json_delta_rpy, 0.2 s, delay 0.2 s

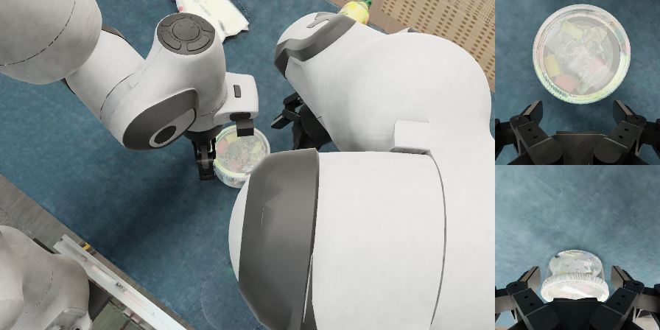R 425 77 59, -31 42 -85, -78 -63 -3, 85. L 348 179 60, 1 0 -100, -75 -66 -1, 85. Camera 55 -116 902, 34 24 -91, 58 -82 0

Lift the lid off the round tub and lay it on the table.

{"right": {"position": {"x": 0.0, "y": -0.4, "z": -0.2}, "rotation": {"roll": -0.2, "pitch": 0.0, "yaw": -0.1}}, "left": {"position": {"x": -0.4, "y": 0.5, "z": 0.0}}}
